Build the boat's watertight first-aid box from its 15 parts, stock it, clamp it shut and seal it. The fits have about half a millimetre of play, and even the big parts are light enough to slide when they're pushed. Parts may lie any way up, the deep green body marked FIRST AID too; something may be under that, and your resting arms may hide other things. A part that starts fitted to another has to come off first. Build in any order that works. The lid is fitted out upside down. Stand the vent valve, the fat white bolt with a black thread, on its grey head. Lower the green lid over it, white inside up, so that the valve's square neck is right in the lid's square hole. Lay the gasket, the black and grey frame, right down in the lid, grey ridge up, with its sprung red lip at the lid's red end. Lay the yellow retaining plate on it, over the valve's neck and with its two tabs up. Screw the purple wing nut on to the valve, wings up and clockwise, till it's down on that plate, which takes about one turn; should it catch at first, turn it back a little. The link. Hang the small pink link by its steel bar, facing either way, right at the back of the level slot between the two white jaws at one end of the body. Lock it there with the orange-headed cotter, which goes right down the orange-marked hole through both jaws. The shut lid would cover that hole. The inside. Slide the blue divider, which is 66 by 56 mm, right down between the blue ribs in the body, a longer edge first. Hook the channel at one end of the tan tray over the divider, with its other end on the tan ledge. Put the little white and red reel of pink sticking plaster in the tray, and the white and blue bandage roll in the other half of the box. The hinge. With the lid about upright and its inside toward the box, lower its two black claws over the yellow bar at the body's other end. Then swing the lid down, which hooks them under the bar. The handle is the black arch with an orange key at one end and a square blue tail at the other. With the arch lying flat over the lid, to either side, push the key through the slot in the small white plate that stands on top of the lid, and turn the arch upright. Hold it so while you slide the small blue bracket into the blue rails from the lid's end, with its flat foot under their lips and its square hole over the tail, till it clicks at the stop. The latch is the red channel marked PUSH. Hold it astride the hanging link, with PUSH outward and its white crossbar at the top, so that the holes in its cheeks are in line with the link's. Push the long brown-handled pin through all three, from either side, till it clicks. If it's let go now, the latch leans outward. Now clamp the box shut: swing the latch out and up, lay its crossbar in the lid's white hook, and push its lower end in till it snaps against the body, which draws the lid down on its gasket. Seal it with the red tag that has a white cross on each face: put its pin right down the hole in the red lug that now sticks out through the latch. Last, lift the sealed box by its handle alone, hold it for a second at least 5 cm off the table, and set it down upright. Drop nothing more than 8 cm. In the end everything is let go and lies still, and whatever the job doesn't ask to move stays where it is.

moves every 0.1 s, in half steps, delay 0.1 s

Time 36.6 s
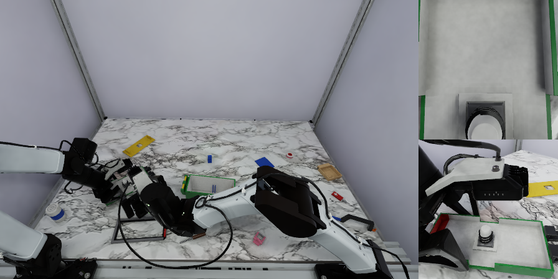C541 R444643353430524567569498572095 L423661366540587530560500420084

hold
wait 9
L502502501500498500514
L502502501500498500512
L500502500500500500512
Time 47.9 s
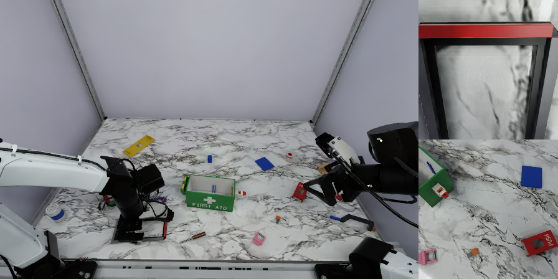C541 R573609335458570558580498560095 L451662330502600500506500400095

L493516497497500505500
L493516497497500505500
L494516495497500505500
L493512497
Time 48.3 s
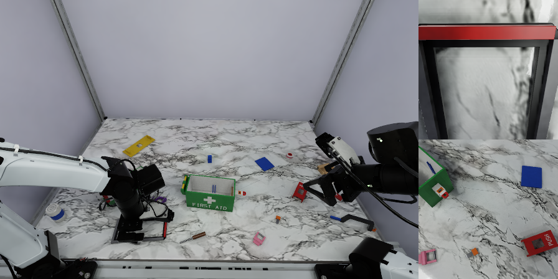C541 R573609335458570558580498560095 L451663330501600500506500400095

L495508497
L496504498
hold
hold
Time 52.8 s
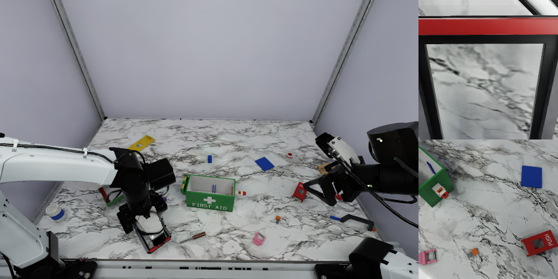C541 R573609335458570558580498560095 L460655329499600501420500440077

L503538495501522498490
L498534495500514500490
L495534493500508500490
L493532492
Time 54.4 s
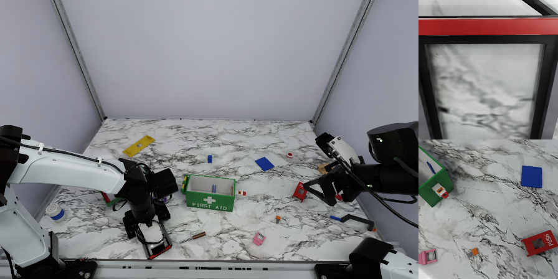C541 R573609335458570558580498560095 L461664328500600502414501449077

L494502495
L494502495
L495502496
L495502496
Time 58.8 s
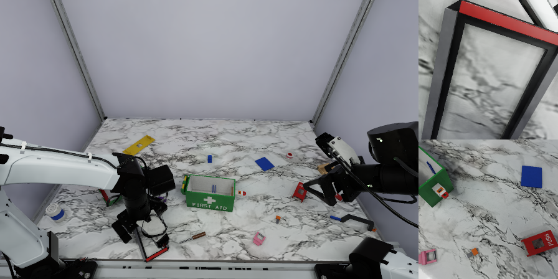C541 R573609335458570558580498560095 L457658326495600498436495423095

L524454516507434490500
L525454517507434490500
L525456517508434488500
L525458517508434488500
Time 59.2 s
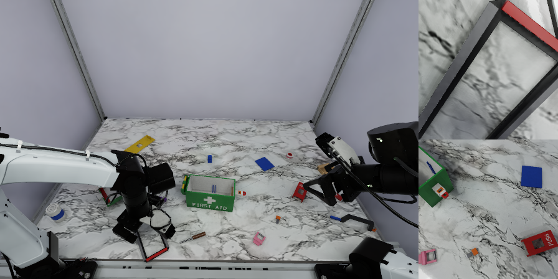C541 R573609335458570558580498560095 L457656327494600497460495408095

L525458517508434488500
L525458517508434488500
L527460517508434488500
L527460517508434488500
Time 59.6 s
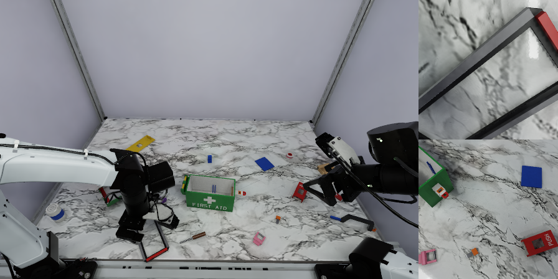C541 R573609335458570558580498560095 L456654327494600497487496401095

L527460517508434488500
L529460518508434488500
L527462517508434488500
L527462517508434488500
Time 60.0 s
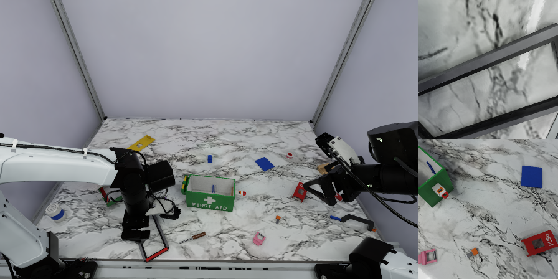C541 R573609335458570558580498560095 L455653327494600497515498401095

L527464517508434488500
L527462517509432486500
L529462518509432486500
L529462518509432486500
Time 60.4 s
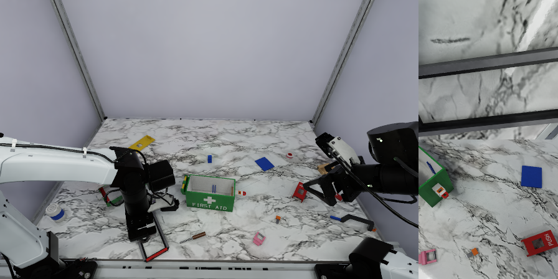C541 R573609335458570558580498560095 L455653327494600496541499409095

L529462518509434486500
L527462517509434486500
L527462517509434486500
L527462517509434486500
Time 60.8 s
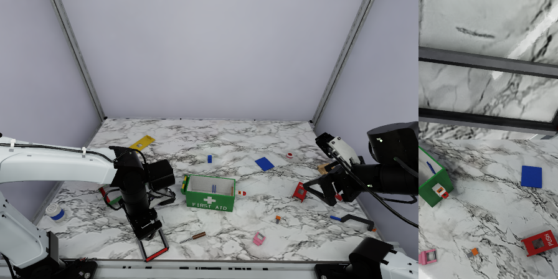C541 R573609335458570558580498560095 L454652326494600496565501424095

L529462518509434486500
L529464518508432488500
L529464518508432488500
L529466518508432488500
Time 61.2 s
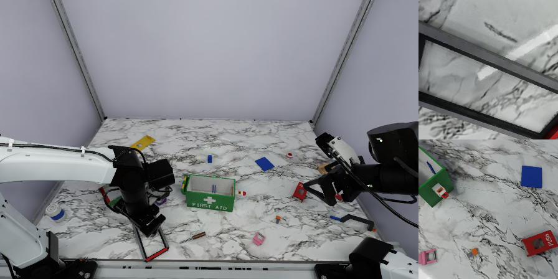C541 R573609335458570558580498560095 L454652326495600497583502445095

L527468517508434488500
L527470517509434486500
L529472518509434486500
L529474518509434486500
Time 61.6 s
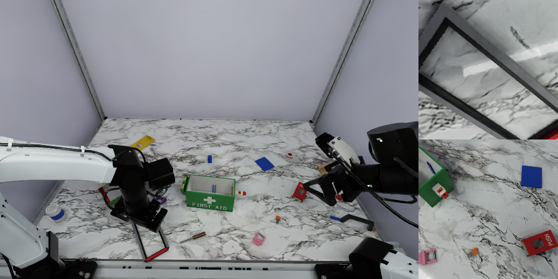C541 R573609335458570558580498560095 L454651326495600497595503470095

L529474518509434486500
L529476518509434486500
L528480520509432486500
L528482520509432486500
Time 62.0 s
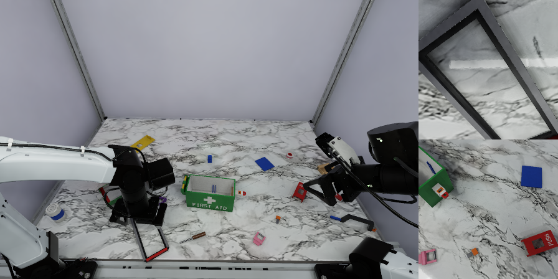C541 R573609335458570558580499560095 L454651325496600497600504501095

L528486520509432486500
L526490519508434488500
L523494518507434490500
L519496516507440490500
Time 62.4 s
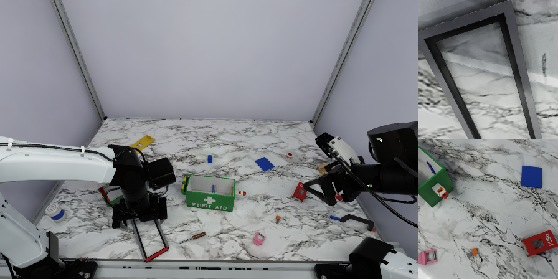C541 R573609335458570558580499560095 L455652325498600498596503529095

L517498515506446492500
L519494516506462492500
L521490517506474492500
L519490516506484492500
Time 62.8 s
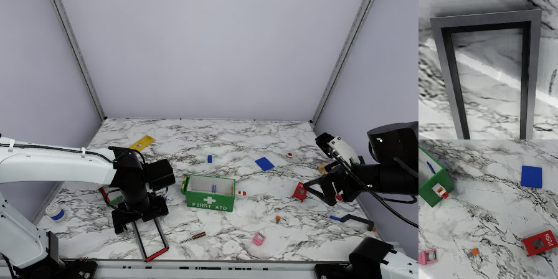C541 R573609335458570558580499560095 L455653325498600498589502546095

L519490516506488492500
L519490516506492492500
L517490515506492492500
L516490512505494494500
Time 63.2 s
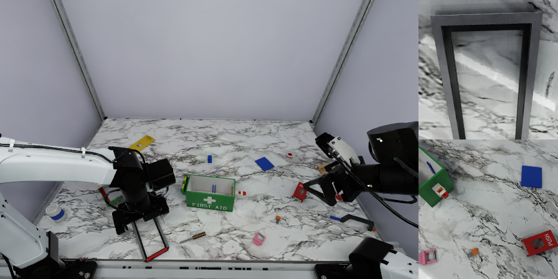C541 R573609335458570558580498560095 L456653325500600499587501549095

L513490511503496495500
L512490508
L510490507
L508490506
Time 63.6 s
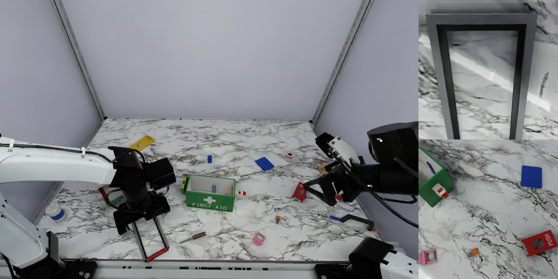C541 R573609335458570558580499560095 L456652325501600499587500550095

L505494504
L501498503
hold
hold
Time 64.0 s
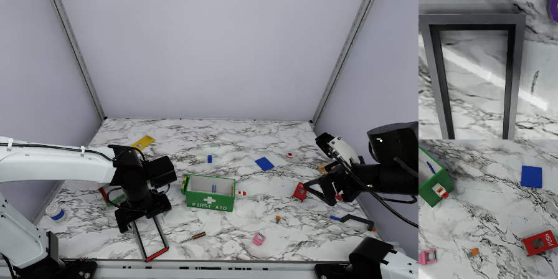C541 R573609335458570558580499560095 L457652326502600500586498550095

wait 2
L495500496
L490498493
L486498489
L480498486499502502500
L480500486
L480506486497502505500
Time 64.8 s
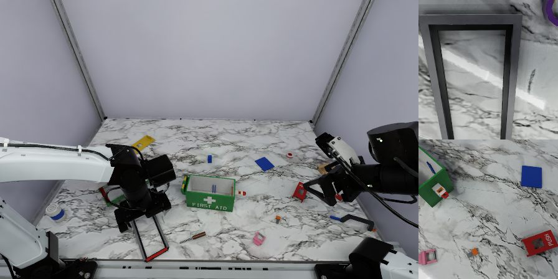C541 R573609335458570558580499560095 L458650326504600501586496550095

L478510485497502507500
L479510483497502507500
L479510483497502507500
L479510483497502507500
L483508485497502505500
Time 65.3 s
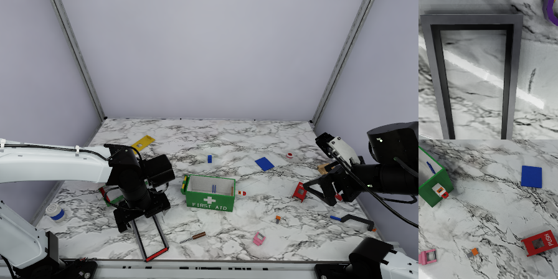C541 R573609335458570558580499560095 L457651326503600501586497550095

L489504490
L495500496
hold
hold
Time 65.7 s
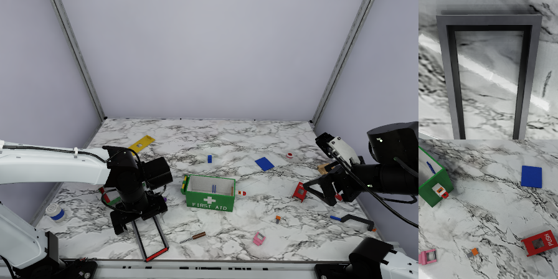C541 R573609335458570558580499560095 L455651325502600500586499550095

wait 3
L507518503
L514534509502500496500
L514534509
L514540509
L514538509
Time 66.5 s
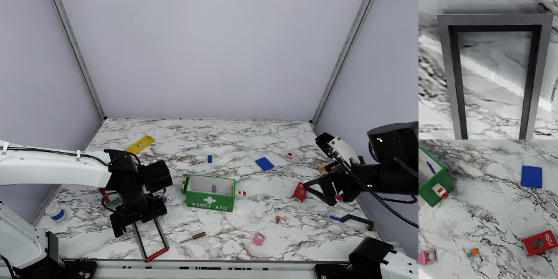C541 R573609335458570558580499560095 L454654324501600499587499550095

L512532508
L512532508
L514530509
L512530508
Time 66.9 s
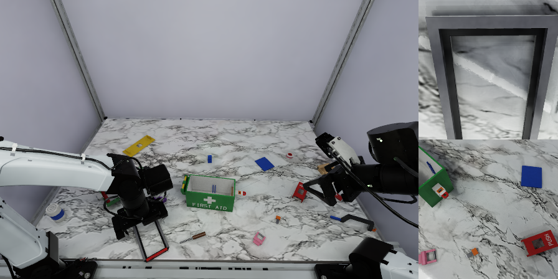C541 R573609335458570558580499560095 L454658324502600500587499550095

L511530505
L507528503500500500500
L505530503
L505528503
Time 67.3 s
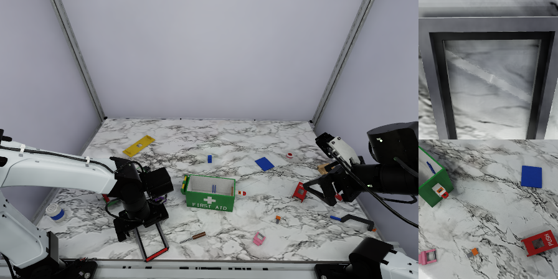C541 R573609335458570558580499560095 L455661324502600500587499550095

L505522503
L508516506
L508512506
L508512506
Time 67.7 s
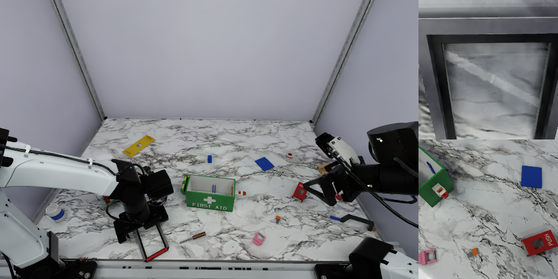C541 R573609335458570558580499560095 L454662324501600500587499550095

L506512505
L505512504
L505508503
L504504502
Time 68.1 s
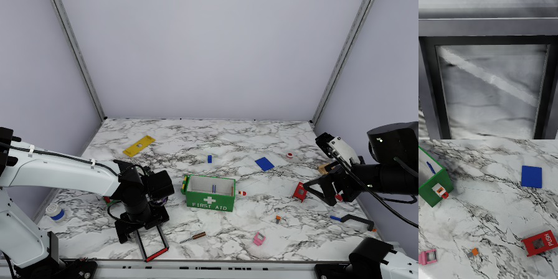C541 R573609335458570558580499560095 L455663324501600500587499550095

hold
hold
hold
hold
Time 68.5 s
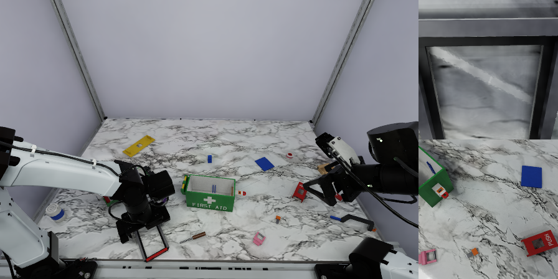C541 R573609335458570558580499560095 L455664325502600500587498550095

L498500499499500502460
L498500499499500502460
L500500500499500502460
L502500501500500500460
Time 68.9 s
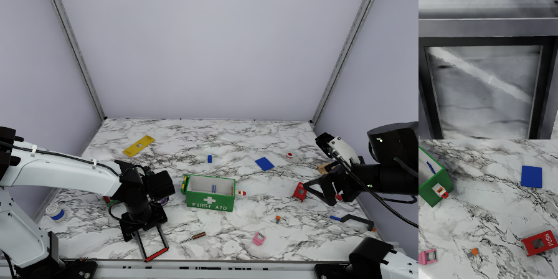C541 R573609335458570558580499560095 L455664325502600500587498550077

L500500500500500500460
L502500501500500500460
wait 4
L499480502
L499458502
L488442516500512500490
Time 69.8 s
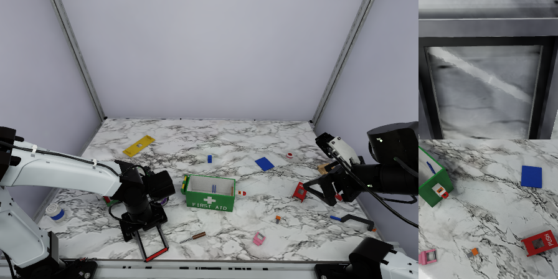C541 R573609335458570558580499560095 L455664325502600500587499550077

L481428531503526499490
L470428543503540499490
L461432548503550499490
L459442549503556499490
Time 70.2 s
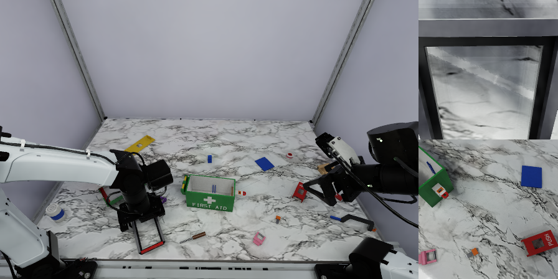C541 R573609335458570558580499560095 L453657329501600499591500541077

L457448548503562499490
L459452549504564497490
L462454551504564497490
L464456552504564495490
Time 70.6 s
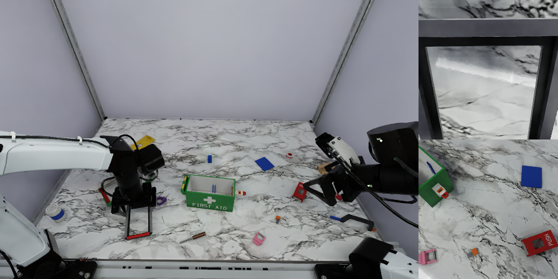C541 R573609335458570558580499560095 L447653337499600497598501518077

L466460552506564496490
L463464553506566496490
L464468552505566498490
L463470553505566498490
